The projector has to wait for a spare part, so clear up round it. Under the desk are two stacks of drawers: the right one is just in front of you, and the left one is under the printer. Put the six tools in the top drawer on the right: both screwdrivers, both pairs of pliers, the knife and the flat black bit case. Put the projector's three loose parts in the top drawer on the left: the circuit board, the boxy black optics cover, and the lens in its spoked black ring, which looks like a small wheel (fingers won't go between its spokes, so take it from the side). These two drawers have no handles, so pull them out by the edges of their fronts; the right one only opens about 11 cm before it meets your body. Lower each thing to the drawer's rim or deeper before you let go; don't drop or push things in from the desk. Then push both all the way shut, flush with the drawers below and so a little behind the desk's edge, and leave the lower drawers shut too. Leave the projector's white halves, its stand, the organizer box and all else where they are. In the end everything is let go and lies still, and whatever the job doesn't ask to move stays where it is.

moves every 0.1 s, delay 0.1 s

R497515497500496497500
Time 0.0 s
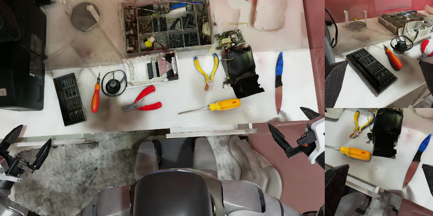C582 R568637261464559572590502544083e581633195 L415638252540526588591497459082e430642187

R494529494501491493500
R493537493501489491500
R490537492502486488494
R488538489502484487494
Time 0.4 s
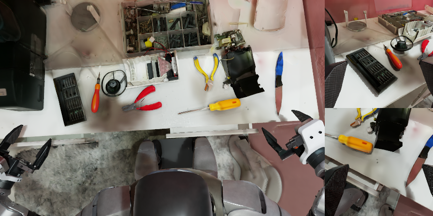C582 R567648258461561569585495553081e577637190 L415638252540526588591497459082e430642187

R490529491502487489500
R489529489503486488500
R488532487503484487500
R490524489502488490500e486502485
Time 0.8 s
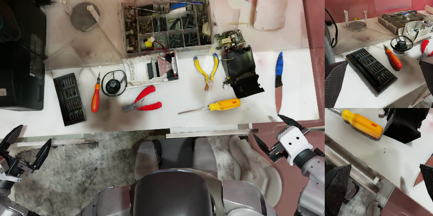C582 R564659254458564564574483565078e572641184 L415638252540526588591497459082e430642187

R488523489503486489500e486500487
R487526487505485487500
R486528486506482485494
R486527485506481485494
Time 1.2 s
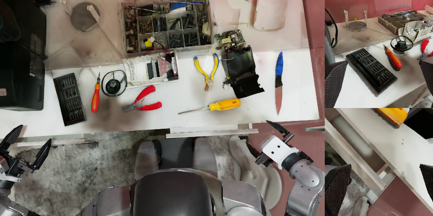C582 R560668250458567561559469575075e566643179 L415638252540526588591497459082e430642187

R486524486506481485500
R487522487507482486500
R490513491505487491500
R491511492506488491500
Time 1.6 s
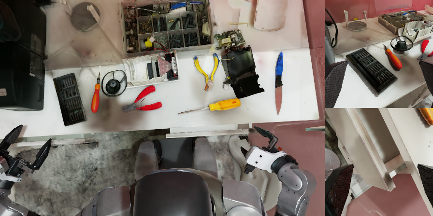C582 R558676246458570557537456581072e560646177 L415638252540526588591497459082e430642187

R490510492507488491500
R491509493506489492500
R491507494506489493500
R492506495506490494500
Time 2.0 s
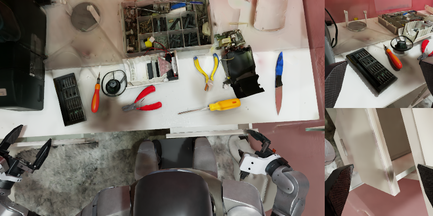C582 R556679244458571557522447582072e558647176 L415638252540526588591497459082e430642187

R492505495507491494500
R492503496506492496500
R492502497507492496500
R492501497507491496500
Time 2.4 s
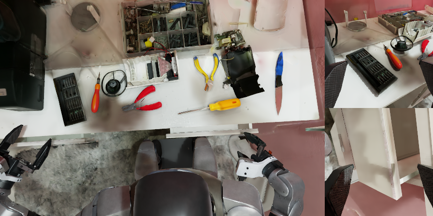C582 R555681243458570558510441580072e556648176 L415638252540526588591497459082e430642187

R492502497508491495500
R493501497507492496500
R494500498505495498500
R496498499503497499500
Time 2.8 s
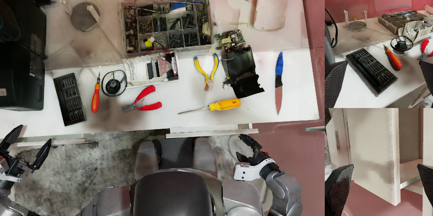C582 R553683242457569558500435576072e555649176 L415638252540526588591497459082e430642187

R497497501
R497497501
R497497501
R497497501
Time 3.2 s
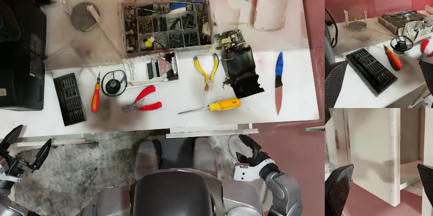C582 R553683242456568559499435576072e555649176 L415638252540526588591497459082e430642187

R497497501
R498497500
R498498500
hold
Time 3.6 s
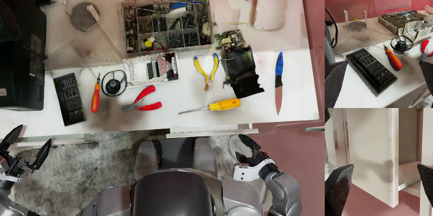C582 R552682242456568559499434575072e555649176 L415638252540526588591497459082e430642187

hold
hold
hold
R499512507
R498523513501498499500
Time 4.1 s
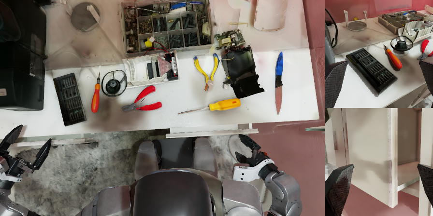C582 R552683244456566560499433574072e554652178 L415638252540526588591497459082e430642187

R498528514
R498527509499498498500
R498521507
R498518505
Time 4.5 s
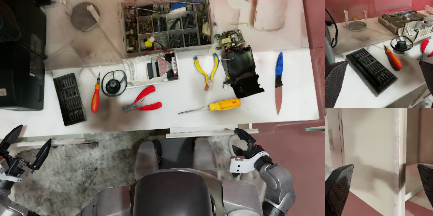C582 R552691247456567560498432573072e554656181 L415638252540526588591497459082e430642187

R499511494493498499500
R500506484488498499500
R501502476482498499500
R502503469479497498500
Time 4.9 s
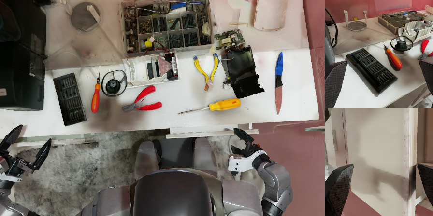C582 R552692245456571555499438579072e554655181 L415638252540526588591497459082e430642187

R502503464477497498500
R502503461476497498500
R503503457475496498500
R503503454476496499500
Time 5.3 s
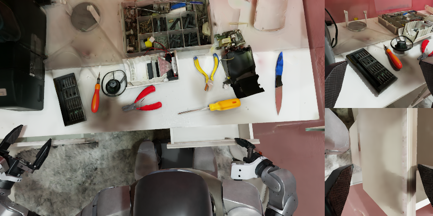C582 R552691234455581538499457590073e557648177 L415638252540526588591497459082e430642187

R504503458480497499500e510470489
R504502464483497498500e509471491
R504502473488498498500
R503501481491498499500
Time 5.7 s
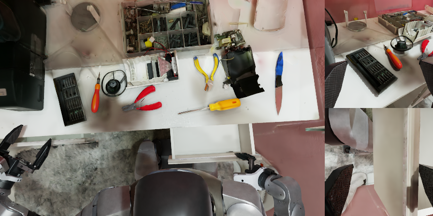C582 R552691222455587521497475597072e559640173 L415638252540526588591497459082e430642187

R502501488495498499500
R502502491496498499500
R502492498497498499494
R502483502497498499495
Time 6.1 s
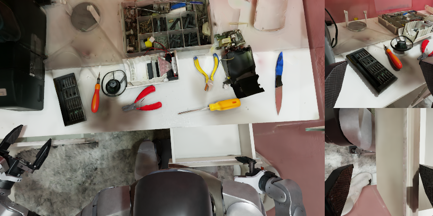C582 R552690221454587519497477597070e560636173 L415638252540526588591497459082e430642187

R501469511497497499485e521473506
R501460520499497500487e527467510
R499455526501497500478
R499455530502499501484
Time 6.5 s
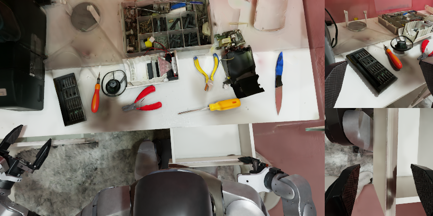C582 R552678225454587515493480598049e566629175 L415638252540526588591497459082e430642187

R500471520501499500492
R501487509e509487508
R502497502e503491503
R502499501
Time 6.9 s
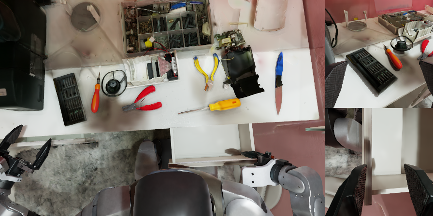C582 R552671230453587515494480598041e570624178 L415638252540526588591497459082e430642187

R502500502
R502501501
R502501501
R502501501
